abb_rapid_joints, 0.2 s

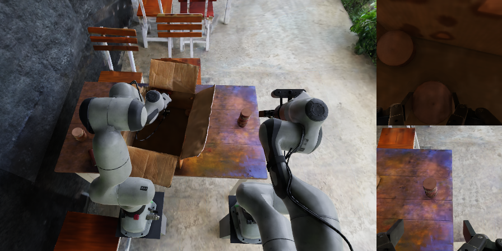R joints -5 -64 -5 -161 -1 126 -10, 356 -338 399, 50 -1 -87, 3 -100 3, 87. L joints 0 22 -3 -138 32 174 -37, 551 233 34, 28 2 -96, 6 -100 0, 60. Camera -188 20 1242, 49 2 -87, 5 -100 0
T_ROB_R: MoveAbsJ [-4.9,-63.8,-5.3,-161.0,-1.5,126.2,-9.8], vmax, fine, tool0;
T_ROB_R: g_MoveTo 87.3;
T_ROB_L: MoveAbsJ [0.2,21.9,-2.9,-138.1,31.6,174.5,-37.2], vmax, fine, tool0;
T_ROB_L: g_MoveTo 59.8;

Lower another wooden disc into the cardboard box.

T_ROB_L: MoveAbsJ [-1.9,23.5,-0.8,-136.8,32.2,175.5,-39.3], vmax, fine, tool0;
T_ROB_L: g_MoveTo 40.1;
